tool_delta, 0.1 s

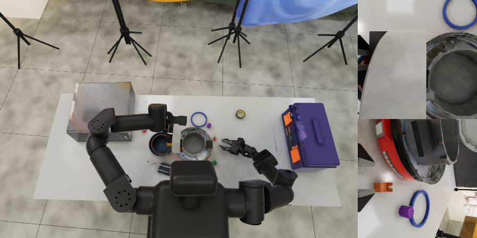R 283 1365 389, -79 45 42, 47 1 88, 33. L -79 1192 429, 5 100 1, -6 1 -100, 14. Camera 1404, 0 92 38, 100 0 0

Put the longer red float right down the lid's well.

R499510501500504500501 L500500500500500500486
